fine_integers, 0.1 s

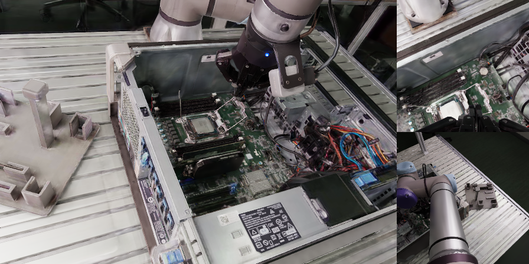R 346 -9 138, -23 13 -96, 46 89 0, 0. Camera 696 -316 491, -55 39 -74, 36 91 21
34611,-867,13788,-6781,-27982,-987,43

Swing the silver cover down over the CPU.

34833,-58,14068,-4457,-28407,-673,0
